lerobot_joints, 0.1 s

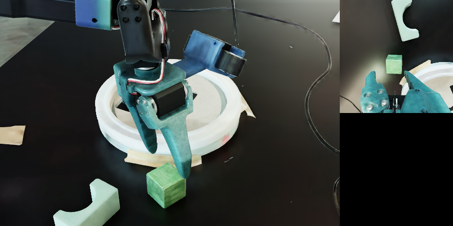R joints -10 24 -19 78 -42, 254 30 55, 8 -3 -100, -80 59 -8, 46. Camera 368 -316 373, -23 77 -60, 96 28 -2
{"j1.pos": -9.6, "j2.pos": 23.8, "j3.pos": -18.5, "j4.pos": 78.0, "j5.pos": -41.8, "grip.pos": 40}

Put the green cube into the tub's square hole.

{"j1.pos": -9.9, "j2.pos": 24.6, "j3.pos": -13.7, "j4.pos": 72.8, "j5.pos": -41.8, "grip.pos": 39}
